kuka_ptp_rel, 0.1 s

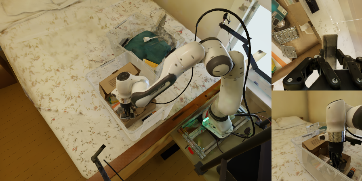R joints 25 23 32 -113 0 130 -7, 303 519 115, -19 9 -98, -88 42 21, 36. Camera -135 754 1262, 42 -29 -86, -56 -83 0

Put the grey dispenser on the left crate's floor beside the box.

PTP_REL {A1 -0.27, A2 0.31, A3 0.69, A4 -0.33, A5 -0.25, A6 0.05, A7 -3.63}
GRIP(0.2)
